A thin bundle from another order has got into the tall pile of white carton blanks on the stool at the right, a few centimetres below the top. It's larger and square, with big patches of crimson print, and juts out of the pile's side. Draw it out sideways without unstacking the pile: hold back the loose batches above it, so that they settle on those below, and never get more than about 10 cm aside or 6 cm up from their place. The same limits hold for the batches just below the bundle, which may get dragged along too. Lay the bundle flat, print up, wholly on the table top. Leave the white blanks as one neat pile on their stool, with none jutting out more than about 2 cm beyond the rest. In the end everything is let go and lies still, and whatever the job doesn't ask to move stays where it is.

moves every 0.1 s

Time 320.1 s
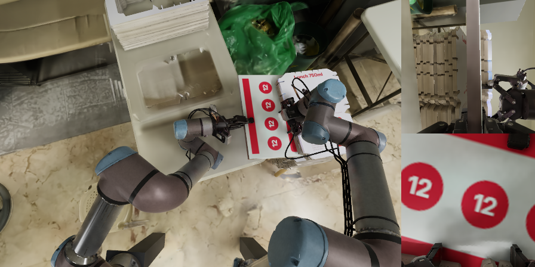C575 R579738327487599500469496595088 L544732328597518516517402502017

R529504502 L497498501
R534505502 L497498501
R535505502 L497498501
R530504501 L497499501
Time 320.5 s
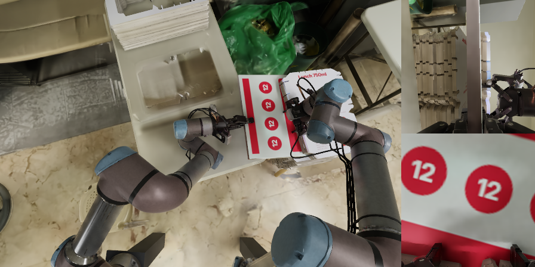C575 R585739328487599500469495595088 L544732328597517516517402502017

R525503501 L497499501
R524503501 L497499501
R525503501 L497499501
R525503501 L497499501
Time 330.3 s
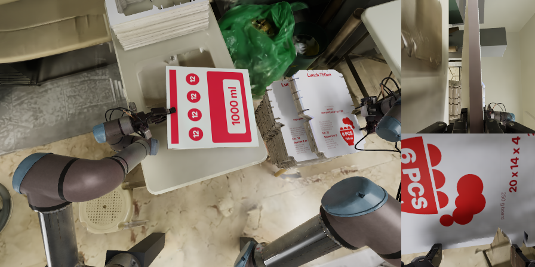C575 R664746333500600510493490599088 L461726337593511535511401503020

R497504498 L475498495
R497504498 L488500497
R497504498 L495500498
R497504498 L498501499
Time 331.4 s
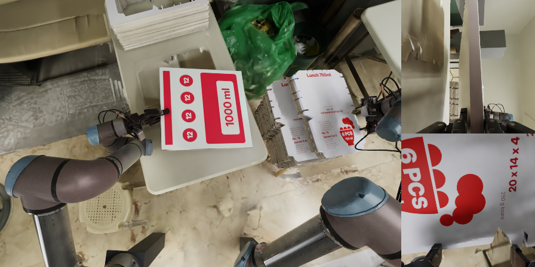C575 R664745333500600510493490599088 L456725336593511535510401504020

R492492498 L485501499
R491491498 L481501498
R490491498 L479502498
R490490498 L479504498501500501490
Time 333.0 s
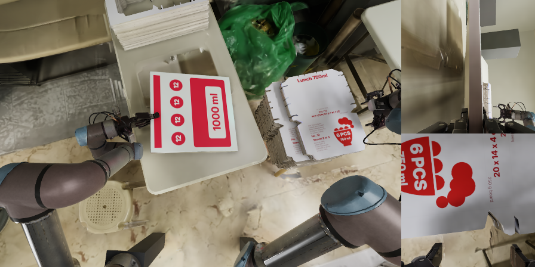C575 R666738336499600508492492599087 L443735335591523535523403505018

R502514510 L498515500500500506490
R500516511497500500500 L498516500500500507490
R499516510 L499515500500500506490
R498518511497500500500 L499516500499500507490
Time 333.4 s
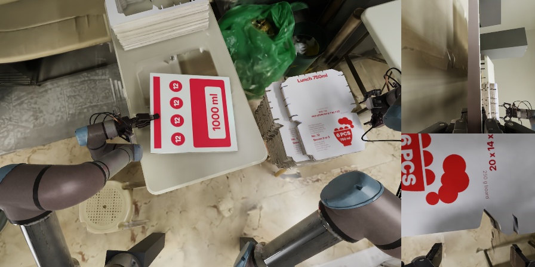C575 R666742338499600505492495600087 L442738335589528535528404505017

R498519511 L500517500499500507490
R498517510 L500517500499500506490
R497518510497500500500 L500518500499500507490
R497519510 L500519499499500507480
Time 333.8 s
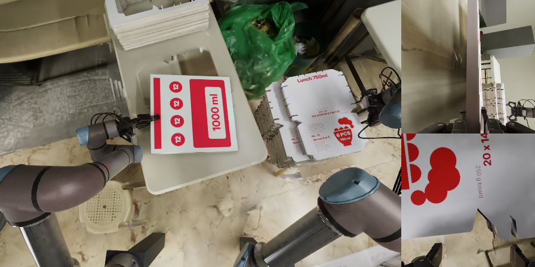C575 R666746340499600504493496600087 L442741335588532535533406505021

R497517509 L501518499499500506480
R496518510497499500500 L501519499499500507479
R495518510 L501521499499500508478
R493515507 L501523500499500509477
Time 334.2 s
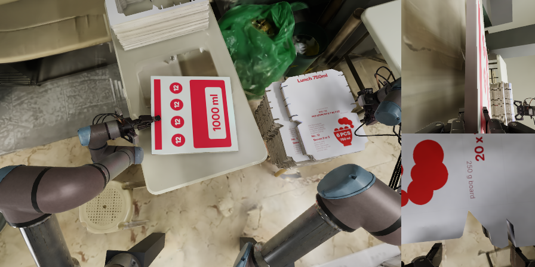C575 R666750342500600501492498600087 L442746335586537535538408506025

R491512505 L501524500499500509476
R490508502 L501524500499500509475
R489505501 L501522499499500508473
R489503499 L501519499499500507472
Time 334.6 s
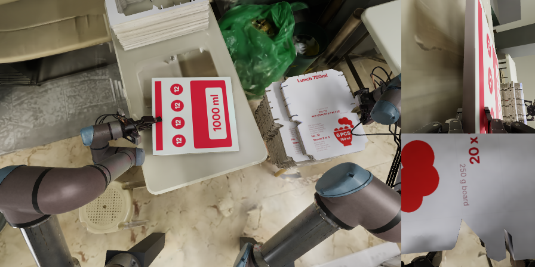C575 R664753343499600501492499600087 L442751335583544535544411507029

R489501499 L501517499499500506471
R488498498500501500500 L503510500499501507511
R487496497 L506504501498501508510
R483496496 L507500501495501513516
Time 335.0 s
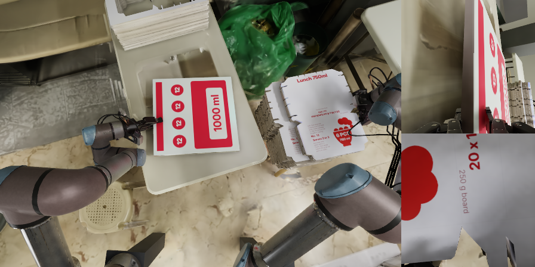C575 R662753343500600501493499600087 L442753335581548534549413507033

R480496495499501500500 L507499501493500518516
R478495495 L506500500490500523522
R476495495500501500500 L505501500489500527516
R476494495 L502504498488500529520
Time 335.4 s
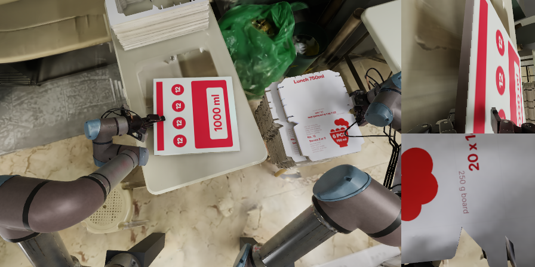C575 R658752341500600500494500600087 L443753336571564530563424514052

R476494495500501500500 L501506497488501530519
R476494496 L496508495488501530520
R476494496 L493510494488501529519
R476494496 L487508493491501523514
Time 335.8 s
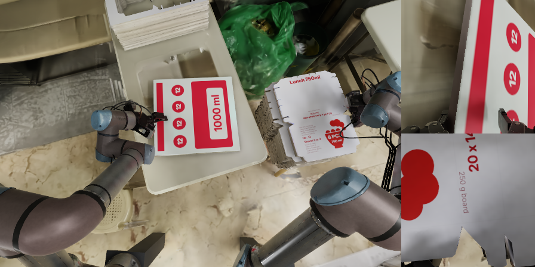C575 R653751340500600500495500600087 L443755335553582522580443520071

R477494497500501500500 L483505492493501516513
R480495497 L484502493496500510500
R481495498 L484497493498500506500
R483495498 L484493493499500503500
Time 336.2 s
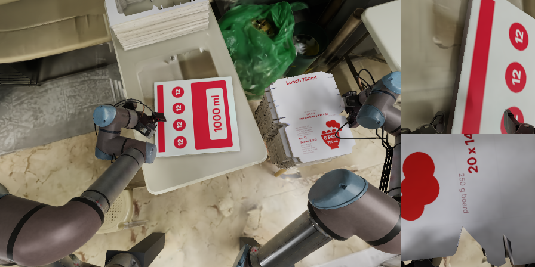C575 R649751339500600500496500600087 L439755333544588519585452522080

R486496498 L487493494
R487496499 L488489494
R489497499 L490486495
R490497499 L492486496
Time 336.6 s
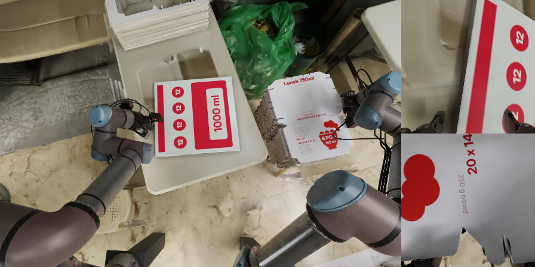C575 R647750339500600500496500600087 L437752332543588519585453522080

R495496500 L494483497
R498495501 L495482497
R501495501 L496482498
R502489502 L497484499
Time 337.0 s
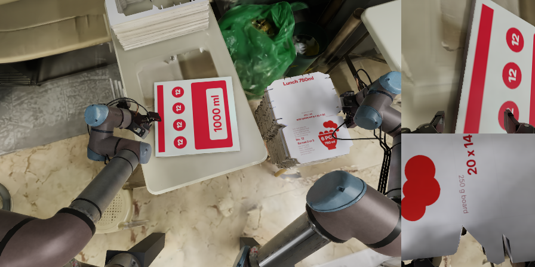C575 R646750339500600500496500600087 L435748331543588518585453523080

R504484502 L498487499
R505481502 L498489499
R505478501 L498491500
R505478501 L498493500
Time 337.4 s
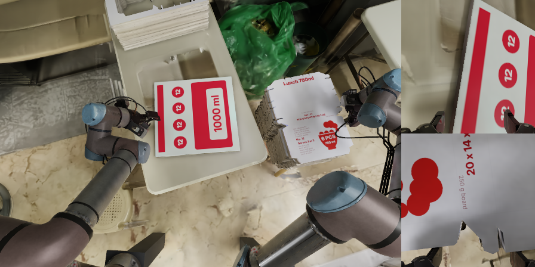C575 R647746339500600500495500600087 L435745331543588518585453523080

R504482501 L499495500
R503483500 L499497500
R501484500
R500484500
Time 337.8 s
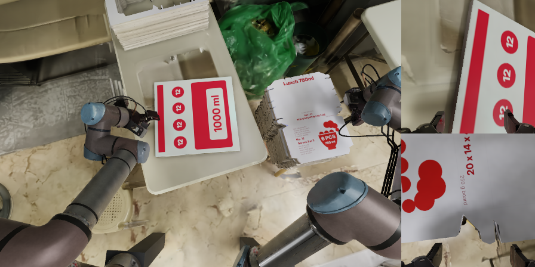C575 R648743339500600500495500600087 L435744331543588518585453523080

R500484500
R500485500
R499486500
R499487500
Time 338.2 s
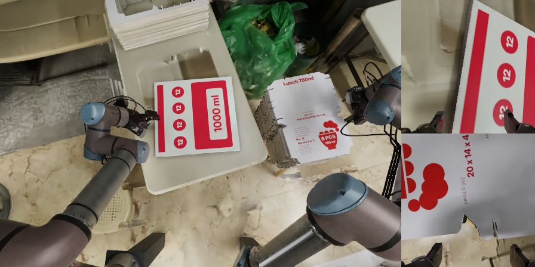C575 R648740339500600500495500600087 L435744331543588518586453522080

R499488500
R499489500
R499490500
R499490500
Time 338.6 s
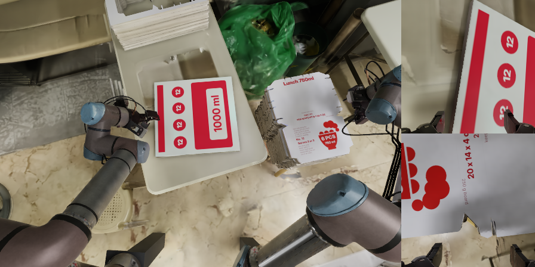C575 R648738339500600500495500600087 L435744331543588518586453522080

R499491500
R499491500
R499492500
R499493500
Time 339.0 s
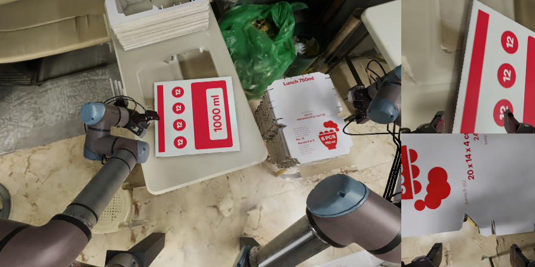C575 R648736339500600500495500600087 L435744331543588518586453522080

R499493501
R499493501
R499493501
R499494500
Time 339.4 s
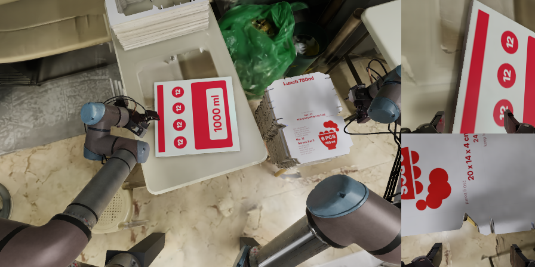C575 R648735339500600500495500600087 L435744331543588518586453522080

R499494500
R499494500
R499495500
R499495500
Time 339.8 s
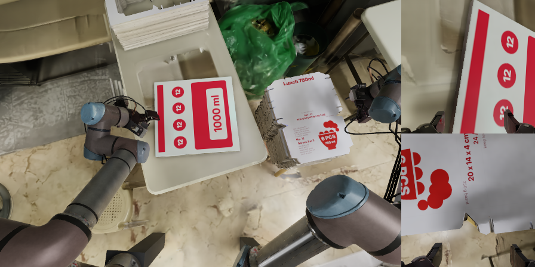C575 R648734339500600500495500600087 L435744331543588518586453522080

R499496501
R499497501
R499498501
hold
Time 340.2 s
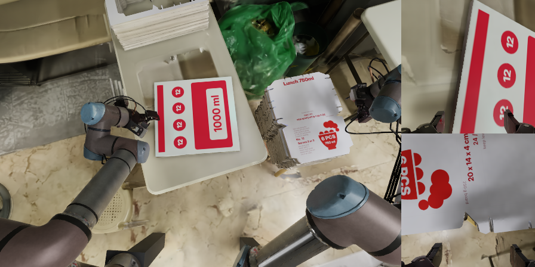C575 R648733339500600500496500600087 L435744331543588518586453522080

hold
hold
hold
hold
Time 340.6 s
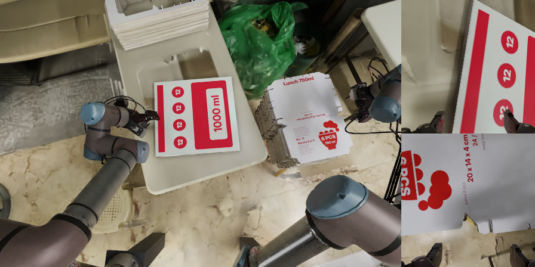C575 R647733339500600500495500600087 L435744331543588518586453522080

hold
hold
hold
hold
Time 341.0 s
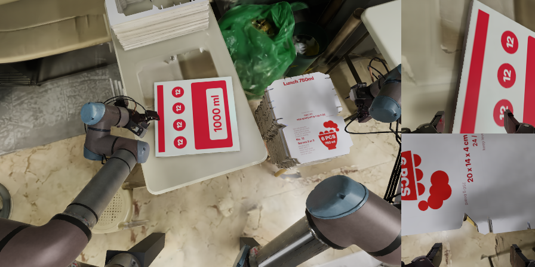C575 R647733339500600500495500600087 L435744331543588518586453522080

hold
hold
hold
hold
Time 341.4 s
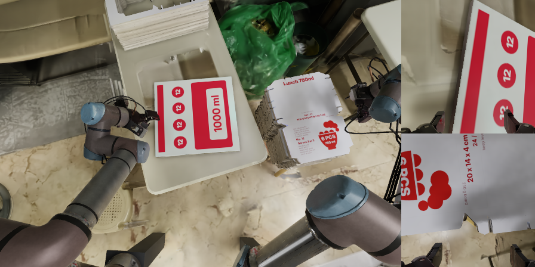C575 R647733339500600500495500600087 L435744331543588518586453522080

done
